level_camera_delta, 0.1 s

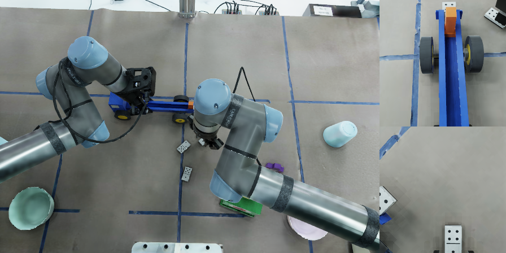R 53 774 242, 0 100 0, 68 0 -73, 36. L -130 765 357, 35 94 0, -4 1 -100, 33. Camera 807, 1 94 35, 100 -1 0

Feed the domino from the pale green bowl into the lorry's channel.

R500508499500500500499 L500500500500500500467
